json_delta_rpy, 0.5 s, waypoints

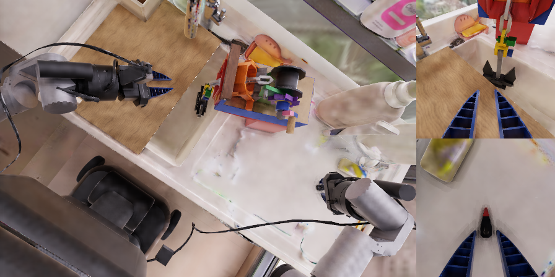R 447 -544 11, 14 -18 -97, -77 -64 0, 33. L 415 63 67, 63 -62 -47, -70 -71 0, 23. Camera 249 -71 743, 15 -8 -98, 56 -81 15

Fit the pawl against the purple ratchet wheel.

{"right": {"position": {"x": 0.5, "y": -0.2, "z": -10.8}, "rotation": {"roll": 0.0, "pitch": -0.1, "yaw": -0.1}, "grip": 0.28}, "left": {"position": {"x": 0.0, "y": 0.2, "z": 0.1}}}
